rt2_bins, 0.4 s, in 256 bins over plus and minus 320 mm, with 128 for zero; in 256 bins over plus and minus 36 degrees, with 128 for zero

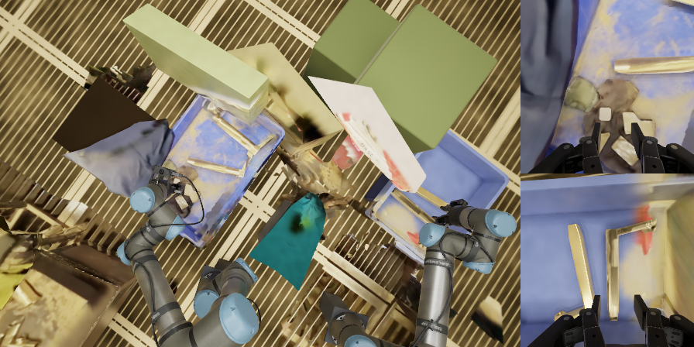R 594 -456 190, 0 0 -100, -91 41 0, 47. L 397 594 137, 22 1 -98, 3 -100 0, 42. Camera 468 246 1404, 6 1 -100, 29 -96 0

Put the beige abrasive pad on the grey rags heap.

0 128 128 128 128 128 128 120 127 126 140 128 128 128 132
